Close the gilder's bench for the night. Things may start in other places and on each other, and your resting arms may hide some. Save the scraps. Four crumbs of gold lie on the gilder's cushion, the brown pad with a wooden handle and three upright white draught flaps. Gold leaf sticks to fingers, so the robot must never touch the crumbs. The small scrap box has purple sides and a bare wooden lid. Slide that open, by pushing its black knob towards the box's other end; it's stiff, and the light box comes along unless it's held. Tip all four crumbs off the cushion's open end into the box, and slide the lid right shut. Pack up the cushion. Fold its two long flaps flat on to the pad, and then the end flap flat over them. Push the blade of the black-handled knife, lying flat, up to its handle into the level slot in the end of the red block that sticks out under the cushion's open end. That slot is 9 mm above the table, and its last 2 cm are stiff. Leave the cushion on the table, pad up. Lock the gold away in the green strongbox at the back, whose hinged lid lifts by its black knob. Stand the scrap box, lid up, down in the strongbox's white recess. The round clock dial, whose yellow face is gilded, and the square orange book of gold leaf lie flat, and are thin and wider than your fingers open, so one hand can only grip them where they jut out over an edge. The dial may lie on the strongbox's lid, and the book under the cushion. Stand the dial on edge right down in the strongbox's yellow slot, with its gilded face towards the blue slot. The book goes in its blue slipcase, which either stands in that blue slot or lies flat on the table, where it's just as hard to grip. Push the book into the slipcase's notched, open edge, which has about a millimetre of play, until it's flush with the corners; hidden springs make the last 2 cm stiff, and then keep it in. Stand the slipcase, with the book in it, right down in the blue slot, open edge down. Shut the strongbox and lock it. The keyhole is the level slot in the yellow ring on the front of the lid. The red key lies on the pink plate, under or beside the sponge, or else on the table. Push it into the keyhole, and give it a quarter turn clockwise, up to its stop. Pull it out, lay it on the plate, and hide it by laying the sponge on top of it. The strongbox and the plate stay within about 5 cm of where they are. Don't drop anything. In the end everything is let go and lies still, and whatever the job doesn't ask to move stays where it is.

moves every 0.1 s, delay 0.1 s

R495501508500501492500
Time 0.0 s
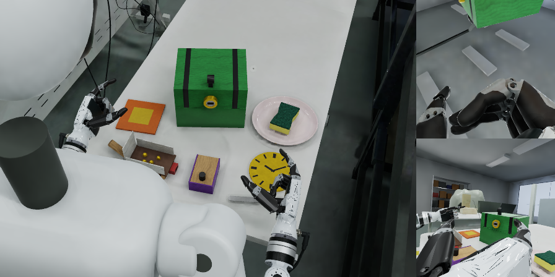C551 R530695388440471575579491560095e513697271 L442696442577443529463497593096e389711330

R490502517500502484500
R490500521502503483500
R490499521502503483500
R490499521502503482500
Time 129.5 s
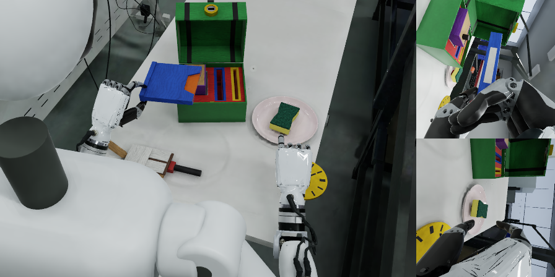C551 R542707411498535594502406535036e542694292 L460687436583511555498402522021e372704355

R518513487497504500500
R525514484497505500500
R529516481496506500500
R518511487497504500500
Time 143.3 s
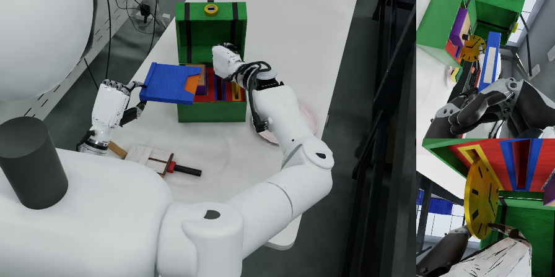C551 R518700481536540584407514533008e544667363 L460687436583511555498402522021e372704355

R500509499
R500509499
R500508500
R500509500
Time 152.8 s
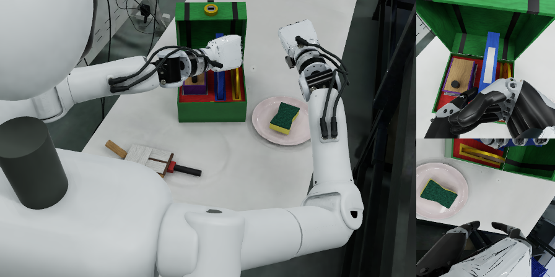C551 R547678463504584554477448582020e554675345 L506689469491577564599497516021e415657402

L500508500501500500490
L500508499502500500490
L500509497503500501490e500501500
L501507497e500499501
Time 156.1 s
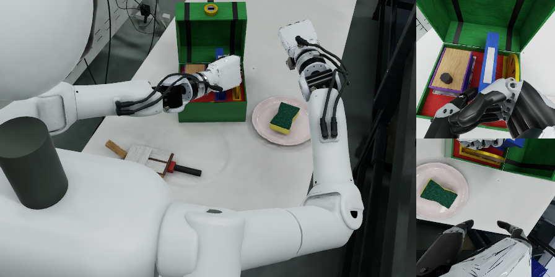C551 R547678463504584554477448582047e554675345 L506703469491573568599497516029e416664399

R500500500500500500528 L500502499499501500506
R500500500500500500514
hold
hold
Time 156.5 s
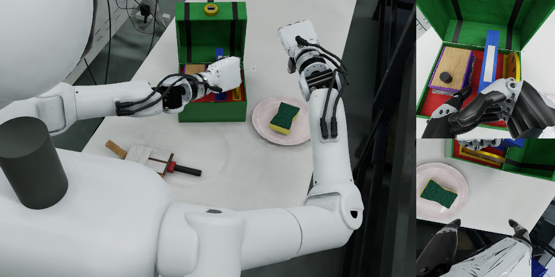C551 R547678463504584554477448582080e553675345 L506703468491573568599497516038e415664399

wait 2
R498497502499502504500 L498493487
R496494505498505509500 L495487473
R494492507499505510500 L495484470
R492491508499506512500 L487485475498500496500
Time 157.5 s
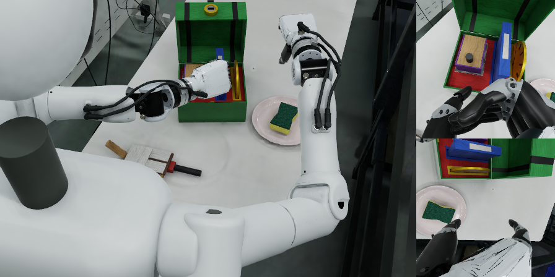C551 R544673466490586551502449586080e548675352 L498695453498577564598490516038e401665402

R493493506499504510500 L473494498495498490500
R495495505500503506500 L473495497495498491500
R497498503499503504500 L470493493493499488500
R498498502499501503500 L472494498494499490500
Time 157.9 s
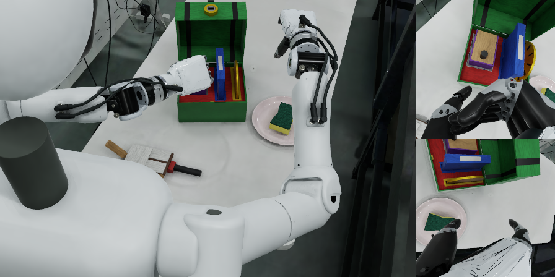C551 R542671468483585550513452586080e546675355 L487692451509582557595476519038e387668400

R500498501 L472495497494499491500
L469492495493499488500
L473494498495498490500
L472495497495498491500
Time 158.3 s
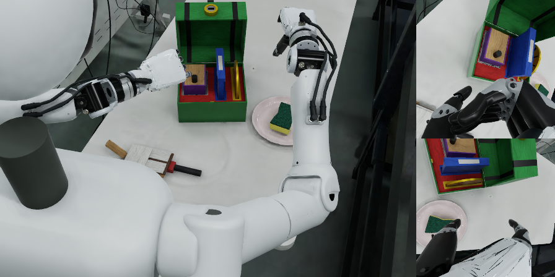C551 R542670469482585550515452587080e545675356 L476689449522584550590463523038e372670396

L469493494493499488500
L472494498495498491500
L473495497495498491500
L474494495494499489500
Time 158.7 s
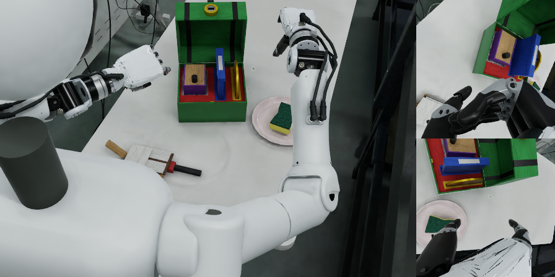C551 R542670469482585550515452587080e545675356 L465686447533584543584452528038e360670390

L473495498494499491500
L484498499497499495500
L487498499498499496500e489502489
L488497497497500495500
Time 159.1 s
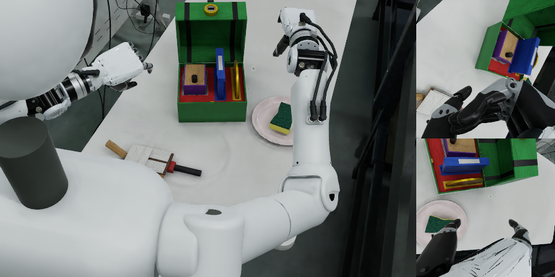C551 R542670469482585550515452587080e545675356 L457684446543582538577445532039e351669384

L487497498497499496500
L489498499498499497500
L491498499499499497500
L492499499499500497500
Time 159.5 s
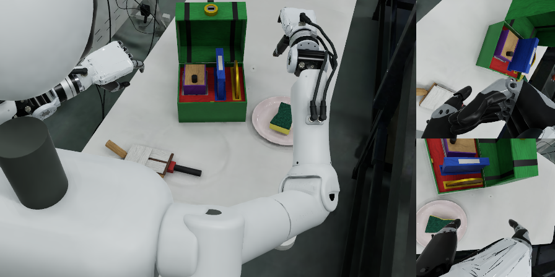C551 R542670469482585550515452587080e545675356 L452683445547581535574442534039e347669380

L493499499498500497500
L493499500
L494498499499499498500
L496499499
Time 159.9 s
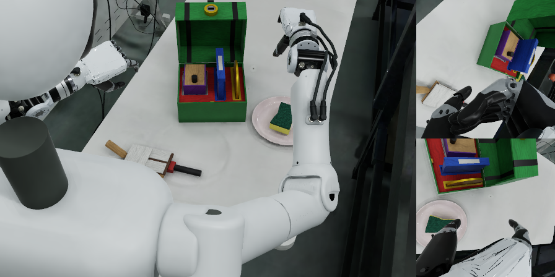C551 R542670469482585550515452587080e545675356 L450682444550580534572440536039e345668378

L497500500
hold
hold
hold
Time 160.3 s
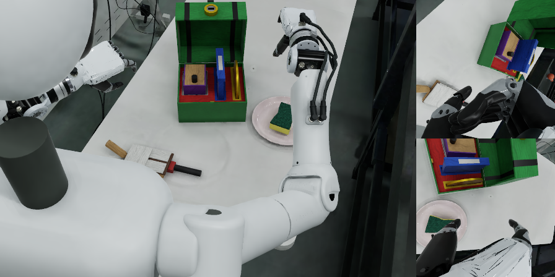C551 R542670469482585550515452587080e545675356 L449682444550579534571440536039e344668377

hold
R487499508
R474497516
R465495519
R465493519
R465494520
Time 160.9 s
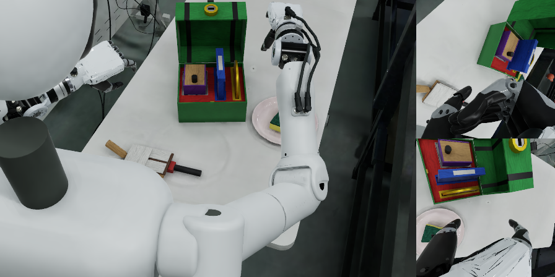C551 R535669473482585550515453587080e541674360 L449682444551579534571439536039e344668377

R464494520
R465494522
R467495524
R471496521
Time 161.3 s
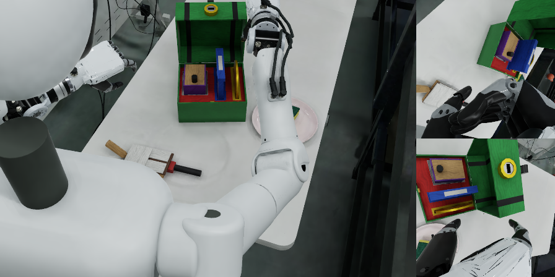C551 R521668483482585549515453587080e532671369 L449682444551579534571439536039e344668377

R479498522
R486500524
R491502526
R493503528
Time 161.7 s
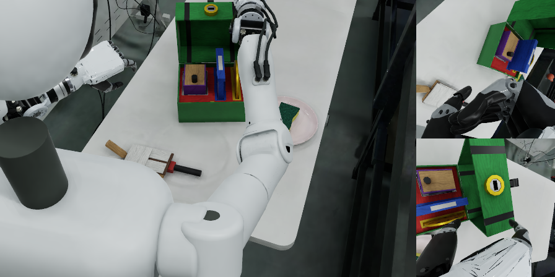C551 R515669492482585550515453587080e525665375 L449682444551579534571439536039e344668377

R494505527
R494505524
R494501515
R494504508
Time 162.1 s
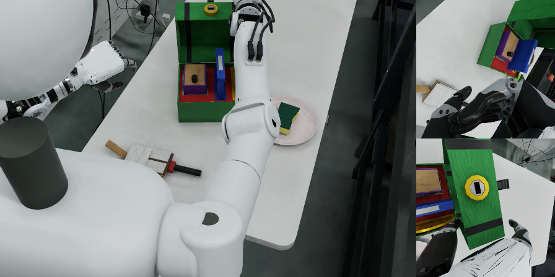C551 R515672502482585550515453587080e518656381 L449682444551579534571439536039e344668377

R496509505
R496512503
R497509502
R497508501
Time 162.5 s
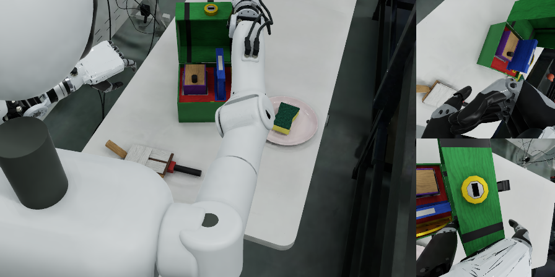C551 R514675503481585550515452587080e515652383 L449682444551579534571439536039e344668377

R498507501
R498507501
R498507501
R497507500
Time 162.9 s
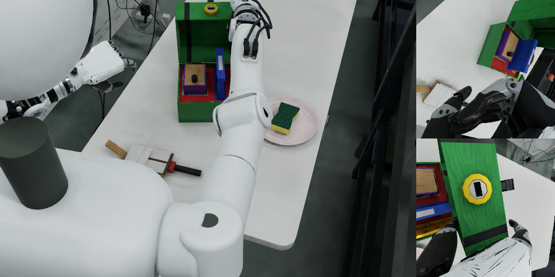C551 R514678504481585550515452587080e514652383 L449682444551579534571439536039e344668377

R497505500
R498504500
R499502500
hold
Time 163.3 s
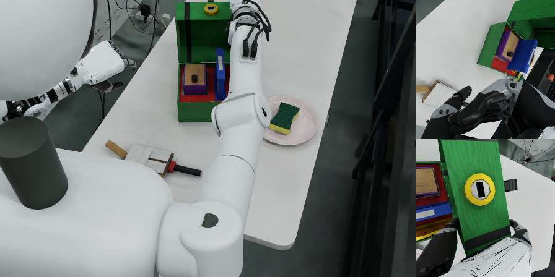C551 R514680504481585550515452587080e514652383 L449682444551579534571439536039e344668377

hold
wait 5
R500499495
R500499490501501500500
R503503489
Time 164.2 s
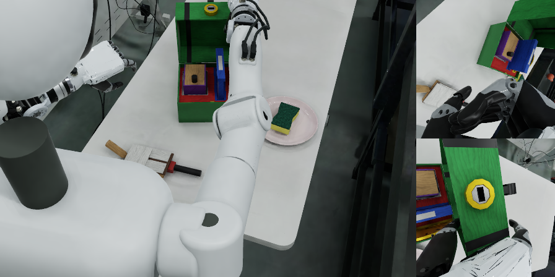C551 R512678504481585550514452587080e514653383 L449682444551579534571439536039e344668377

R504506489
R504504489
R504504488500500500500
R504504483
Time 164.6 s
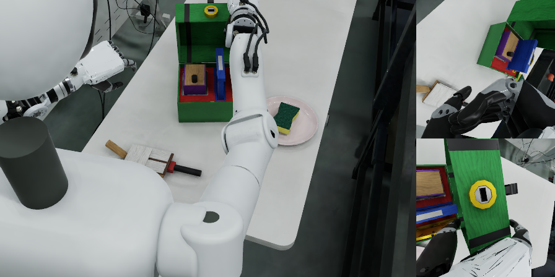C551 R512677500482584552515451586081e518662379 L449682444551579534571439536039e344668377

R504504479501501500500
R504505475
R505506472501500501500
R505509468502500501500
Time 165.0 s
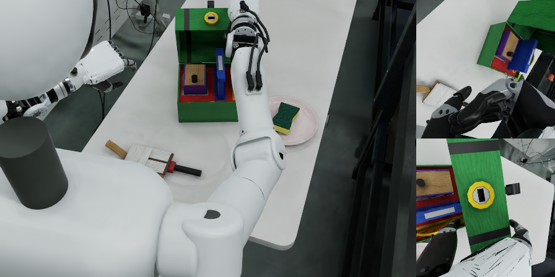C551 R512676491482582554515448584081e523672372 L449682444551579534571439536039e344668377

R505511465502501500500
R505515464502501500500
R505518465
R505522466501501500500e514523466
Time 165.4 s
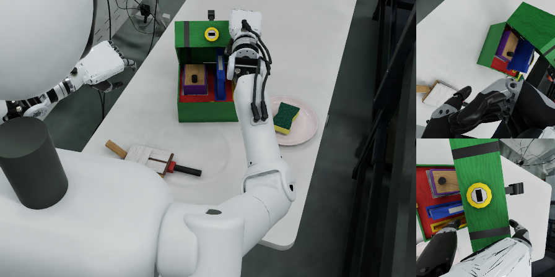C551 R512677480482580558515444582081e528682362 L449682444551579534571439536039e344668377

R505524466502501500500
R505527467
R505528468501500500500
R504529470
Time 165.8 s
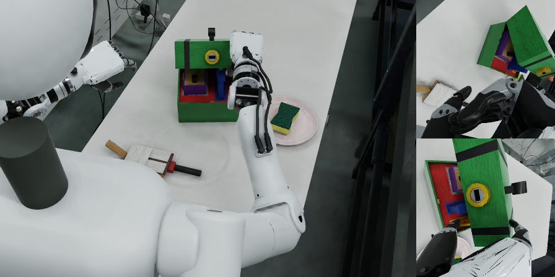C551 R513684465482577561515441579081e532691348 L449682444551579534571439536039e344668377

R504531472501501500500
R503521483
R503518487
R503516488501500500500
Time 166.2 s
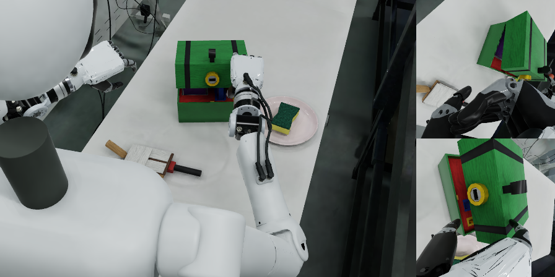C551 R514693457482576563515439578081e533697337 L449682444551579534571439536039e344668377

R503519487
R503519487500500501500
R502513491
R502511493500501500500
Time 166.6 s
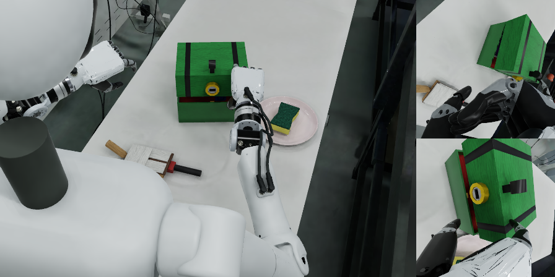C551 R514698453482574564515437577081e533699332 L449682444551579534571439536039e344668377

R502509494
R501509494
R500507496
R500506497501500500500
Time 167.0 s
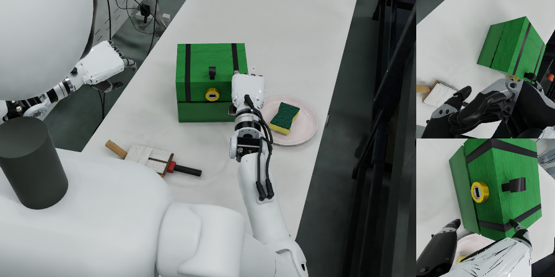C551 R514702451482574565516437576081e532700329 L449682444551579534571439536039e344668377

R500507496
R500509496
R501508497
R500505498
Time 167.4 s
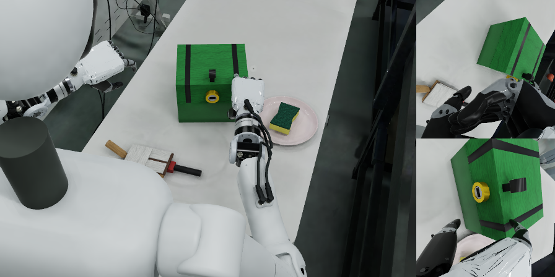C551 R514703450482573566515436575081e532701327 L449682444551579534571439536039e344668377

R500505498
R500505498
R500505498
R500504498
R500504498
R500504498
R500504499
R503490486499498498483
R505476474499497496483
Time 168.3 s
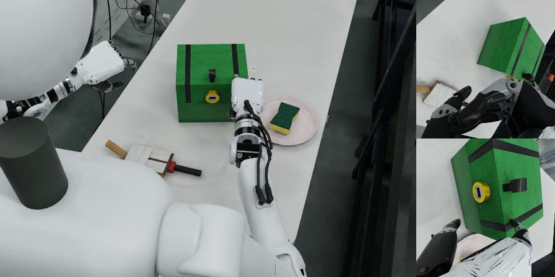C551 R514703449482573566515436576080e533701326 L449682444551579534571439536039e344668377

R511482480500495491493
R514495490500493488500
R517504495499492485500
R519507497499491483500
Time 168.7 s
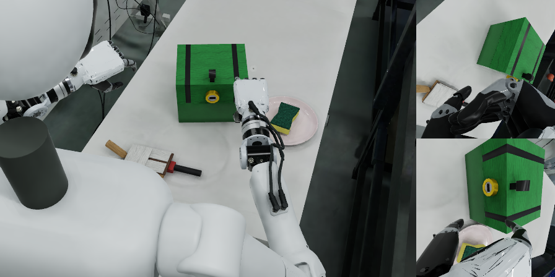C551 R517699442486576563500436577069e541697321 L449682444551579534571439536039e344668377

R520508499499490482500
R521507500500490482500
R522506501500491482500
R522506501500491482500
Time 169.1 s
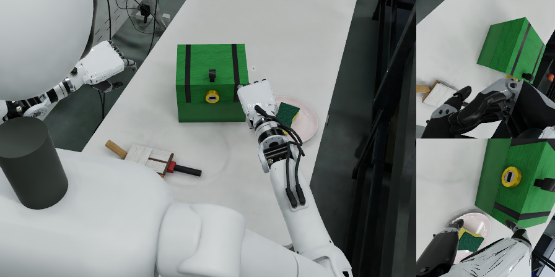C551 R523704441495580560473441576069e550690321 L449682444551579534571439536039e344668377

R521505503500490482500
R522505505499490483500
R523503507500490483500
R523502509501491483500
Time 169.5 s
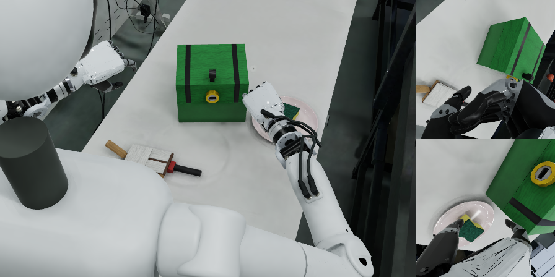C551 R529709441505581558451451572069e556683323 L449682444551579534571439536039e344668377

R522503510500491483500
R522502511500490483500
R523500514501490483500
R524500515501490483500
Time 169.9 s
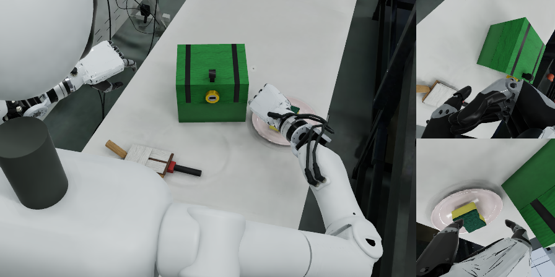C551 R538714444518579559427470562069e559677329 L449682444551579534571439536039e344668377

R521499515500491485500
R518497514501493488500
R513496512502494491500
R506496508501497495500
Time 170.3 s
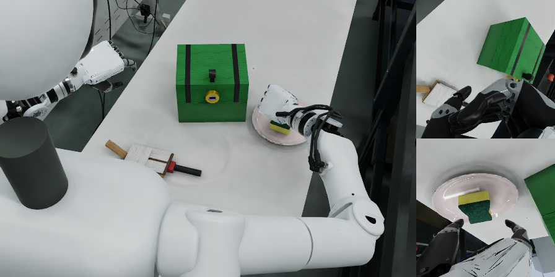C551 R546717448526575561416487552069e560672336 L449682444551579534571439536039e344668377

R505496507501498496500
R505499506500496495500
R506499506500497495500e502490509
R505496506501497496500e502490508
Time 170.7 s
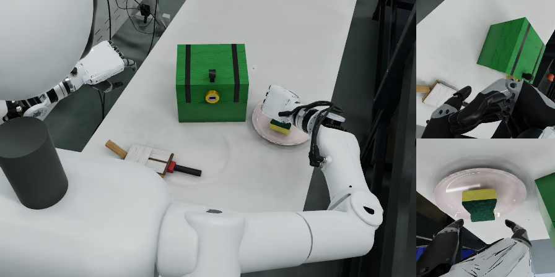C551 R548719450529573562412494548069e560670339 L449682444551579534571439536039e344668377

R507492507502497496500
R508495506501498496500
R505498505501498496500
R502497504501498498500
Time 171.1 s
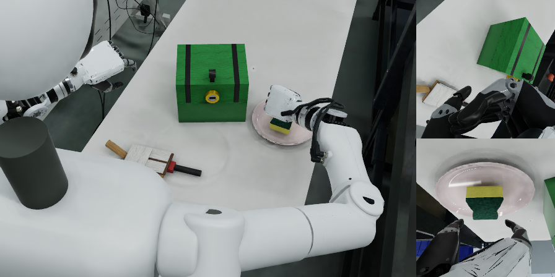C551 R551719451531571563411499545069e560667341 L449682444551579534571439536039e344668377

R499496503
R499497503
R499498502
R499497501
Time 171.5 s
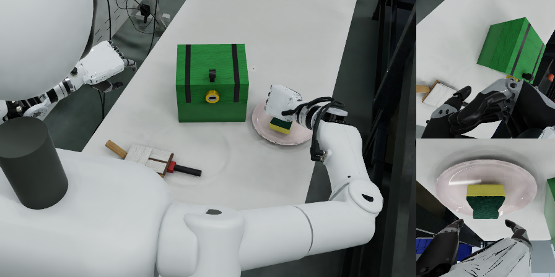C551 R551719452531571563410500544069e560667342 L449682444551579534571439536039e344668377

R499497501
R499498501
R500498501
hold
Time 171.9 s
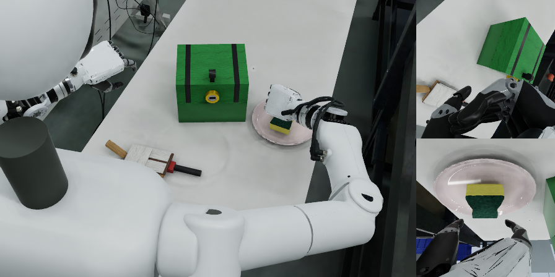C551 R551718452531571564410500544069e560667342 L449682444551579534571439536039e344668377

hold
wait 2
R501507501
R501514502
R500517501
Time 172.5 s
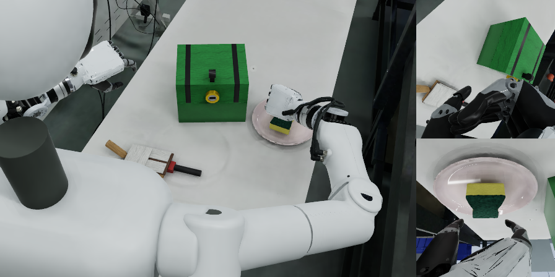C551 R551719453531570564410500544069e560667343 L449682444551579534571439536039e344668377

R499515501
R499513501
R498508500
R498507500
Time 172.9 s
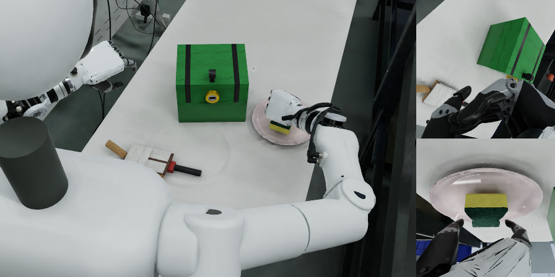C551 R552724453531570564410500544069e558669344 L449682444551579534571439536040e344668377

R499508500
R499509500
R499509500
R499509500
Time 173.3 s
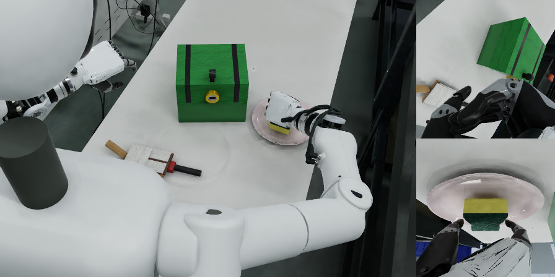C551 R552726453531570564410500544069e557670345 L449682444551579534571439536040e344668377

R499506500
R499504500
R499502500
hold
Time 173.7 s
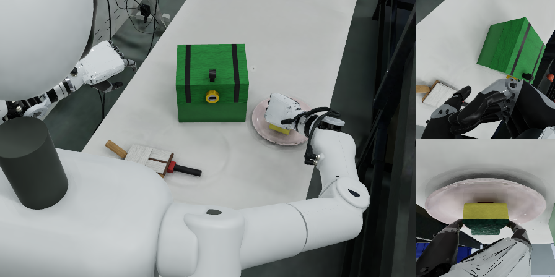C551 R552728454531570564410500544069e556671346 L449682444551579534571439536040e344668377

hold
hold
R499501500500500500471
R500501500500500500471
R500501500500500500492
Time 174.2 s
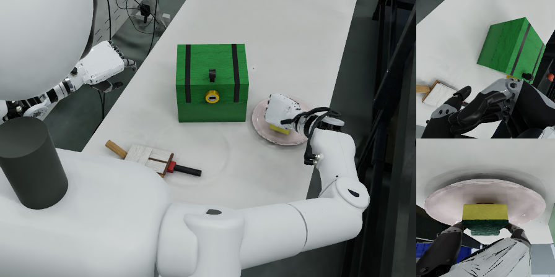C551 R552728454531570564410500544044e556671346 L449682444551579534571439536040e344668377

hold
hold
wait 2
R499488498
R499475497500501500500
